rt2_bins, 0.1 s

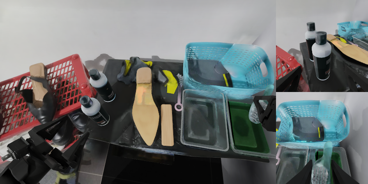R 487 -207 137, 73 5 -68, 1 -100 -6, 34. L 362 276 122, 89 -41 -18, -42 -91 -2, 81. Camera 310 66 480, 44 13 -89, 14 -99 -8

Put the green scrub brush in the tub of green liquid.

0 125 124 128 127 128 127 254 128 128 128 128 128 128 45
